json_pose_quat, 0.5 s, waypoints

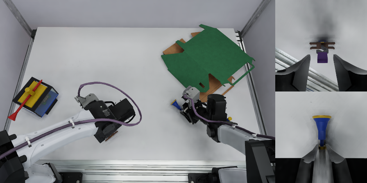R 293 -212 20, 56 55 -62, 70 -71 0, 14. L 184 111 85, 28 25 -93, 65 -76 -1, 42. Camera 1 -7 860, 42 0 -91, 1 -100 0
{"right": {"position": [0.293, -0.212, 0.020], "rotation": [0.166, -0.834, -0.340, -0.402], "gripper": 0.014}, "left": {"position": [0.184, 0.111, 0.085], "rotation": [0.069, -0.922, -0.338, -0.178], "gripper": 0.042}}

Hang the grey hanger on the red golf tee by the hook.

{"right": {"gripper": 0.000}, "left": {"position": [0.185, 0.109, 0.080], "rotation": [0.067, -0.922, -0.342, -0.171]}}
